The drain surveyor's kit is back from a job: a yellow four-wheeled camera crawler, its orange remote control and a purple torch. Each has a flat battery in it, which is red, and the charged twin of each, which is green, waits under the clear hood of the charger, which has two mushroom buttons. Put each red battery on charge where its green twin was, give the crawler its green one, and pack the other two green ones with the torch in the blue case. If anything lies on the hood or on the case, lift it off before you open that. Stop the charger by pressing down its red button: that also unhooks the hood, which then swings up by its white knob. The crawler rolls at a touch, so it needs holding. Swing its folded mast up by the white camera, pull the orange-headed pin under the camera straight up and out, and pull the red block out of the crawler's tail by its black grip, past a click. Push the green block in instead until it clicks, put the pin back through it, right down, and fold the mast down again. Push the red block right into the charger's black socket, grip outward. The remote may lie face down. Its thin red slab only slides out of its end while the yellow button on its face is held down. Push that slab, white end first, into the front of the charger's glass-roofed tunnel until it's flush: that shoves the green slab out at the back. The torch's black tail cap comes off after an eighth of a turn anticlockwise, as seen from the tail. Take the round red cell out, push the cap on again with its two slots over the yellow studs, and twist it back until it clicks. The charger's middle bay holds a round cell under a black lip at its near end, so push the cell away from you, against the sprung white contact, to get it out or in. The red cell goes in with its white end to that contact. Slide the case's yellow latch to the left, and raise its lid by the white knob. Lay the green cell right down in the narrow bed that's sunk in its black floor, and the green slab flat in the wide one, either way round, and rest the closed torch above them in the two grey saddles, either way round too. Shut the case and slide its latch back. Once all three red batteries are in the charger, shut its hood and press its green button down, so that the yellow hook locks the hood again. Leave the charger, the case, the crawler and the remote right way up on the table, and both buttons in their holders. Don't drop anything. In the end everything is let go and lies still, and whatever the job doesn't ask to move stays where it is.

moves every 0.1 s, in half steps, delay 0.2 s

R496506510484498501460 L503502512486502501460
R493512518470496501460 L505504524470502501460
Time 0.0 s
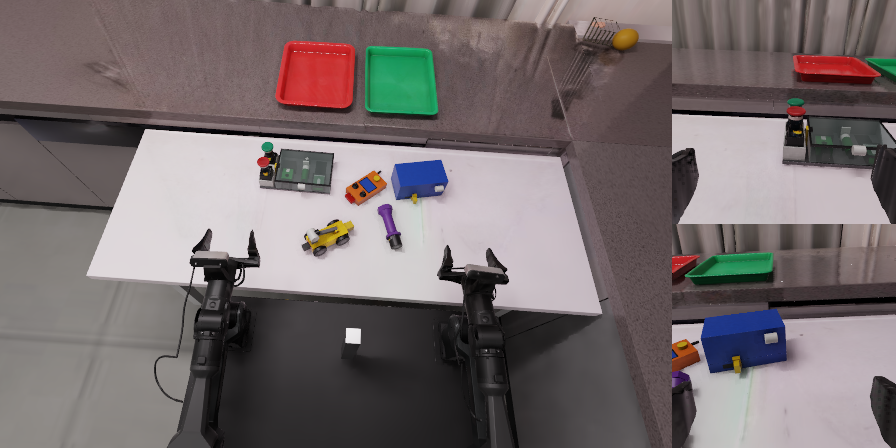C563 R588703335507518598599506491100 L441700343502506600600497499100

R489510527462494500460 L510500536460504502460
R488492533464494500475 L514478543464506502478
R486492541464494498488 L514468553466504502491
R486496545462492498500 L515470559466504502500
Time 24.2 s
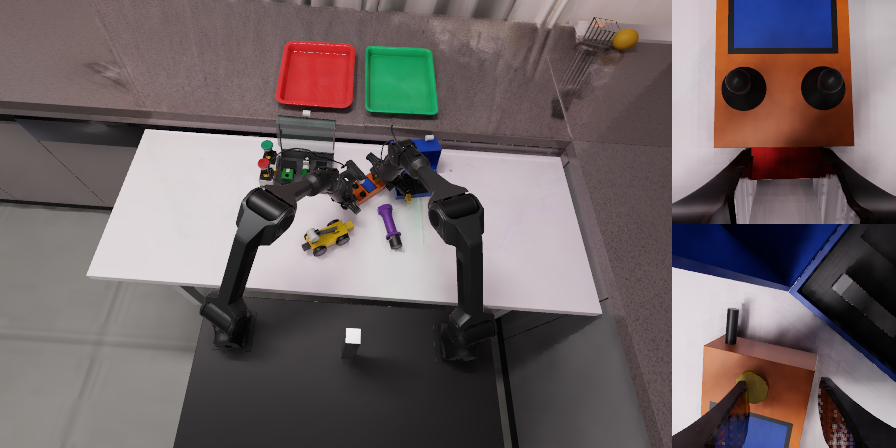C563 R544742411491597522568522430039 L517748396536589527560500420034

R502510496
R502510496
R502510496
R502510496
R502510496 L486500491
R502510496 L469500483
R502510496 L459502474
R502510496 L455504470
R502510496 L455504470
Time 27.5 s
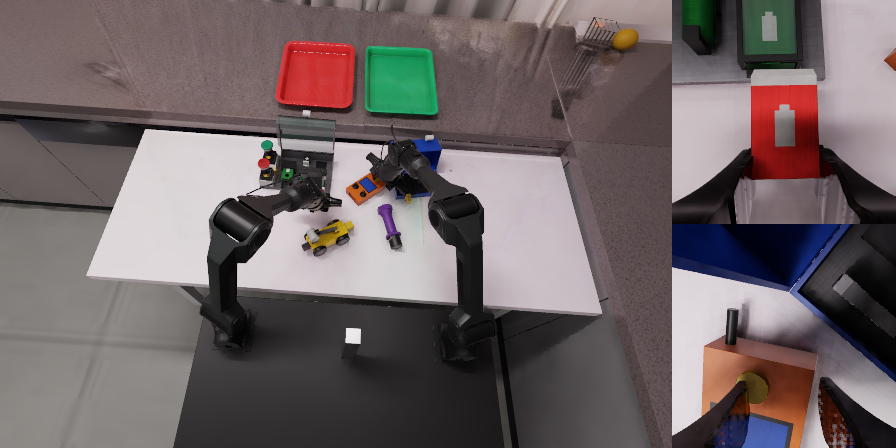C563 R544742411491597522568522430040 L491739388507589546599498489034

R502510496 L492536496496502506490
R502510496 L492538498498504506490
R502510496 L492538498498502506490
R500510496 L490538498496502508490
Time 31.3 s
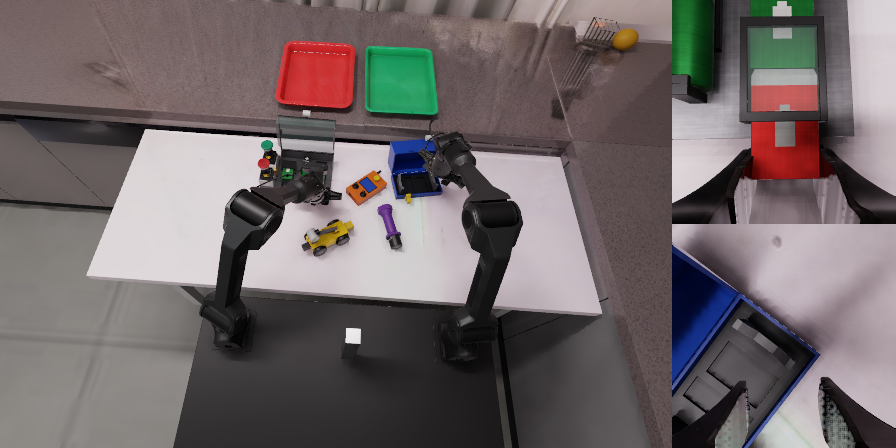C563 R588728406521595524568503427040 L491747399504589546599501490034

R552476506507500488500 L502498506
R550476504507500488500 L502498506
R542476504507500488500 L502498506
R538476506506500490500 L502496506
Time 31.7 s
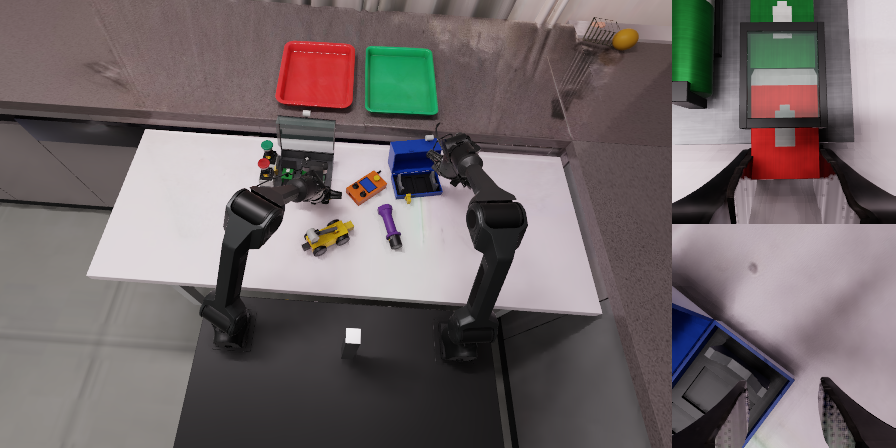C563 R594728406525594525568501427040 L491747399504589546600501490034

R534476506506500490500 L502498504
R534476506506500490500 L502498504
R534476506506500490500 L502498504
R532476507506500492500 L502498504
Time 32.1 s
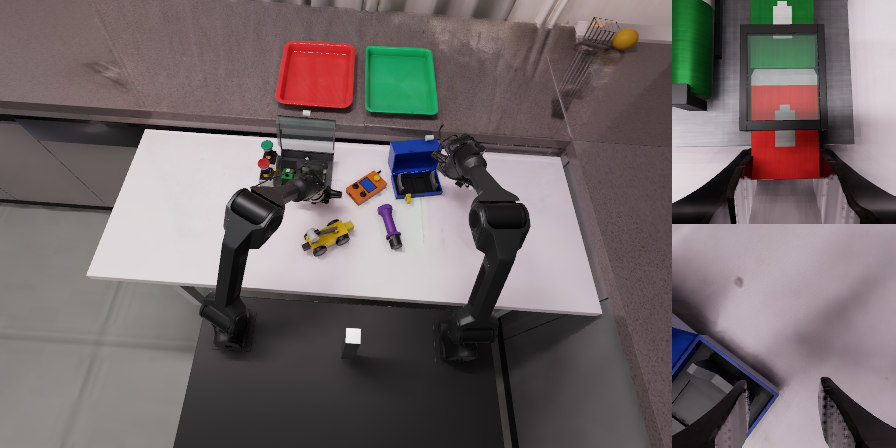C563 R598728406527593525568500427040 L491747399504589546600501490034

R526476505506500492500 L502498504
R520476505506500492500 L502498504
R516476505506500494500
R516476507506500494500
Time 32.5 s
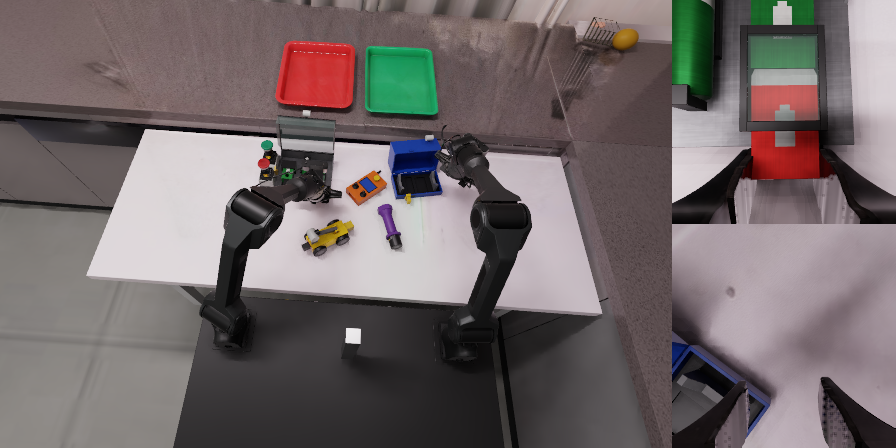C563 R601728406528593525568499426040 L491747399504589545600501490034

R514476507506500494500
R514476507506500494500
R512480505506500496500
R508486506
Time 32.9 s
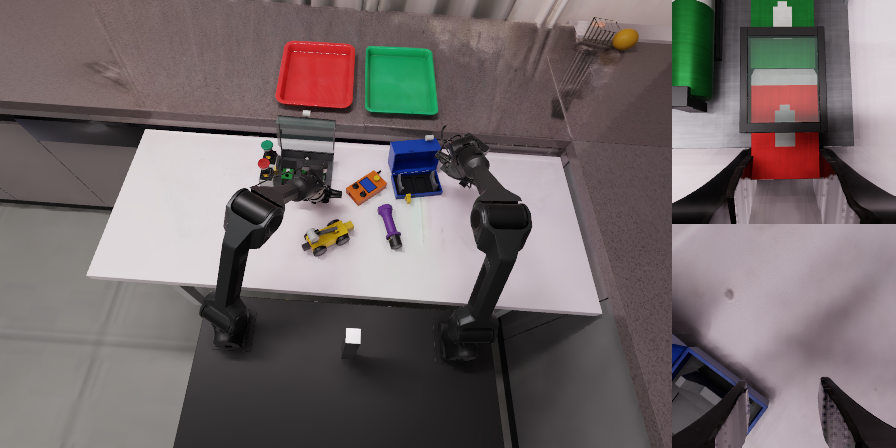C563 R601727406529592526568499427040 L491747400504589546600501490034

R506492504
R502496502
hold
hold
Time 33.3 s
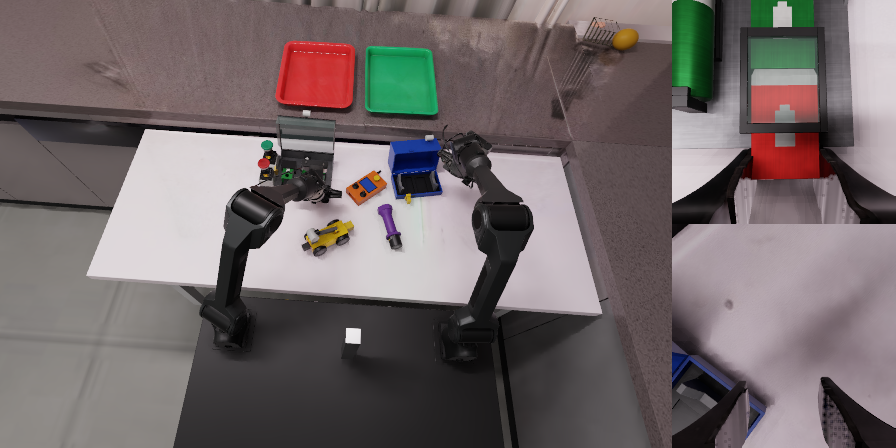C563 R603725406531591527568499427040 L491747400504589546600501490034

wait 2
L502500500502500500514
L502500500502500500511
L502500500502500500508
L498502496
L498502496
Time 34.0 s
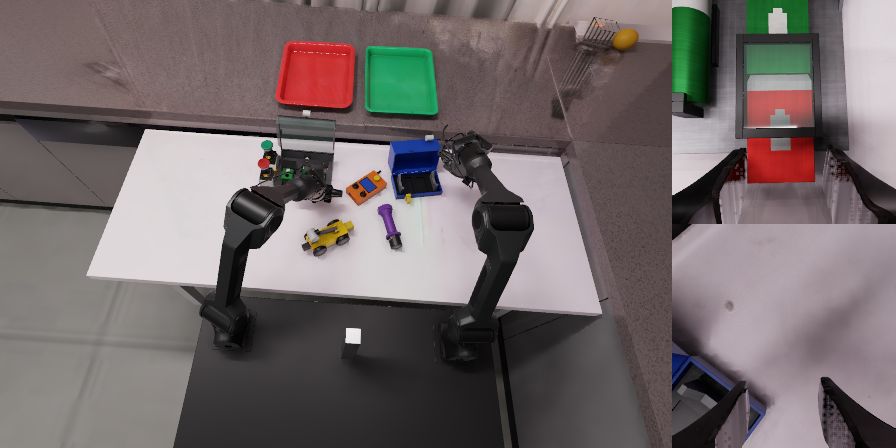C563 R603725406531591528568499427040 L492747400505588547599500490044

L498502496
L495500480484500503500
L494498464470500505500
L492498450458498506500
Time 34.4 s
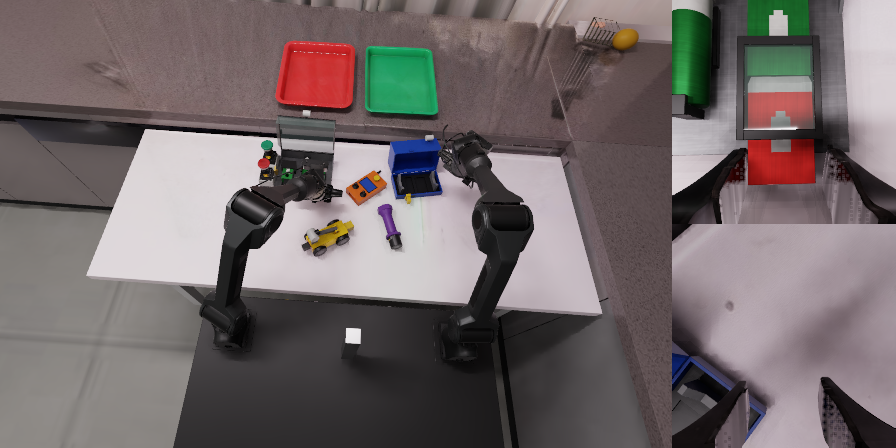C563 R603725407531591528568499427040 L492747400504588547599500490044

L489496440452498506500
L492498454464498504500
L493500468478498503500
L521502481488498503500
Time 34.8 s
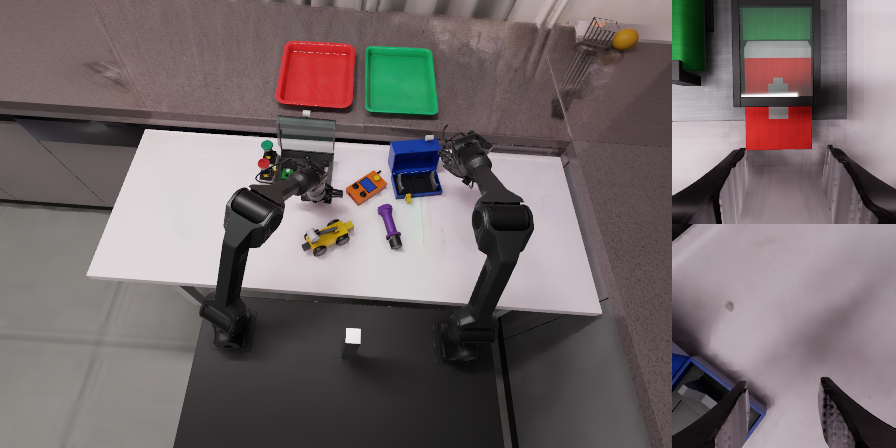C563 R603725407531591528568499427040 L492746395502595530599501490044

L541504486492500502500
L539502486492498500500
L523500483492498500500
L505500486494498502500
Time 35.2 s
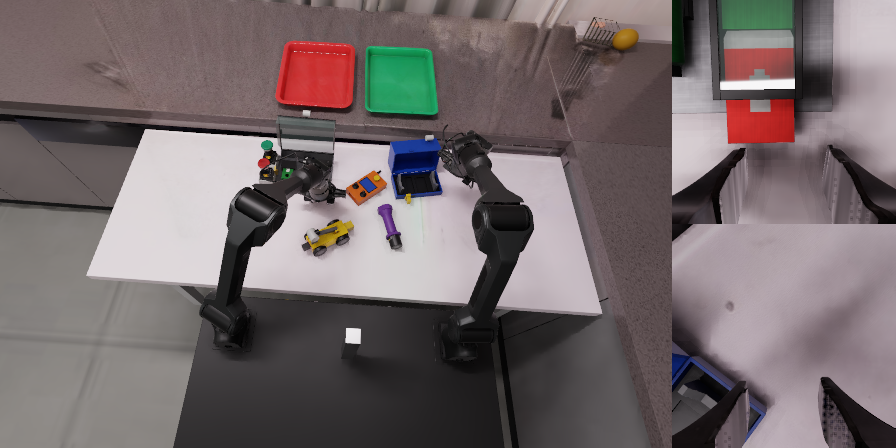C563 R603725407531591528568499427040 L495746395502596526599500490044

L498498494494498502500
L496498504494496502500
L496496510494496502500
L497496512494498502500
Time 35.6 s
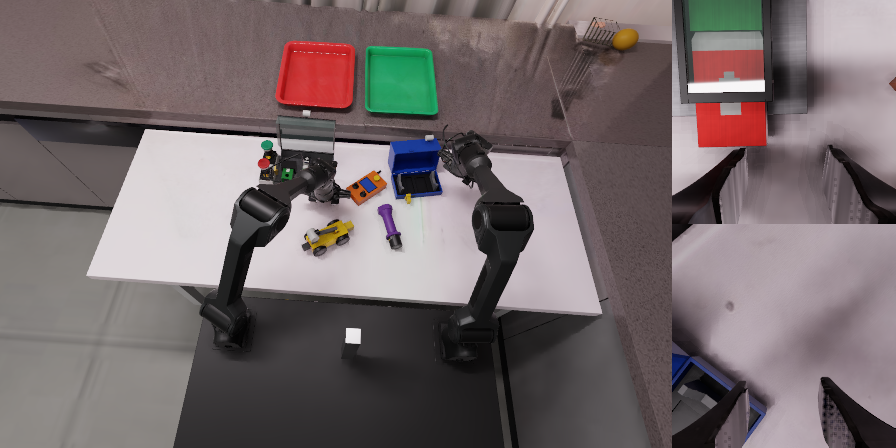C563 R603725407531591528568499427040 L498747395503597526599500489044

L495494514494498502500
L495494512494498502500
L496492504494498500500
L496490500494500500500
